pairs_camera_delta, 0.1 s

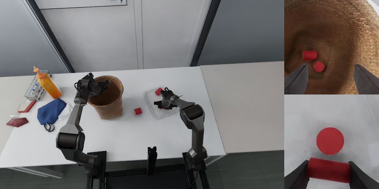R 170 99 1170, 5 41 91, 99 11 -11, 51. L -251 -28 974, 9 7 99, 82 -57 -3, 61. Camera 1057, -3 -56 -83

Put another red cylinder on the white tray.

R: position x=-1 y=+7 z=+7 rotation rx=-0.4 ry=-0.2 rz=+0.0 grip=-41 | L: position x=+0 y=+0 z=+0 rotation rx=-0.1 ry=+0.0 rz=+0.0 grip=+1
